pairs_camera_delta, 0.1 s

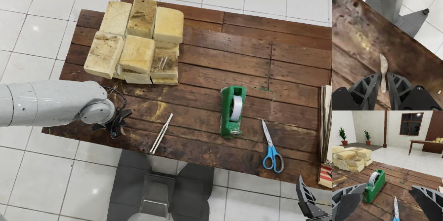R 388 175 483, -21 -86 47, 97 -23 3, 79. L -186 66 753, 8 36 93, -90 43 -9, 10. Camera 763, 0 -22 -98

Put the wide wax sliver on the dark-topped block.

L: position x=+0 y=+0 z=-2 rotation rx=-0.1 ry=-0.1 rz=+0.1 grip=-3
